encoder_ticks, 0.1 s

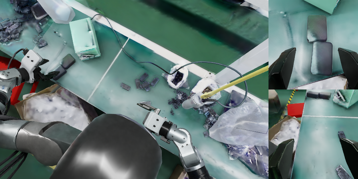R joints -27 -44 44 -23 23 9 43, 154 36 101, -7 94 -34, 100 7 0, 62. L joints 45 74 15 25 -68 -14 -46, 133 412 60, 69 -16 -70, -22 -98 1, 61. Camera 110 13 728, 18 11 -98, 54 -84 0
1744,1551,2545,1782,2312,2147,2536,62,2562,2887,2217,2328,1275,1887,1521,61

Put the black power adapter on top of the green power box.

1744,1551,2545,1782,2312,2147,2536,62,2499,2864,2161,2358,1311,1872,1520,62
